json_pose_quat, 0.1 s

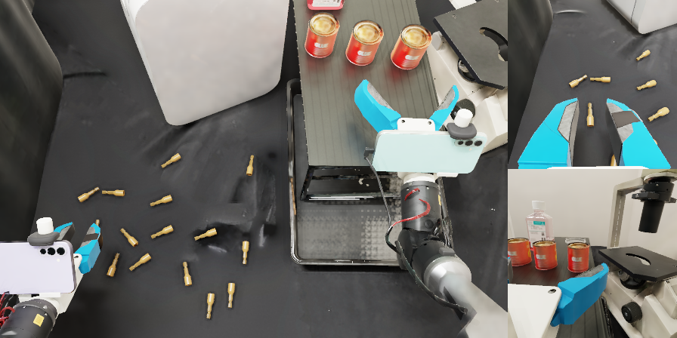R 499 -297 223, 99 -10 -2, -10 -99 -2, 141. L 267 274 93, 77 0 -64, -1 -100 0, 33. Camera 47 -20 886, 40 -1 -92, 1 -100 2
{"right": {"position": [0.499, -0.297, 0.223], "rotation": [0.029, 0.712, -0.044, 0.700], "gripper": 0.141}, "left": {"position": [0.267, 0.274, 0.093], "rotation": [0.000, 0.906, -0.003, 0.423], "gripper": 0.033}}

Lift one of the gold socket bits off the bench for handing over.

{"left": {"position": [0.256, 0.275, 0.085], "rotation": [-0.002, 0.929, 0.004, 0.370], "gripper": 0.032}}
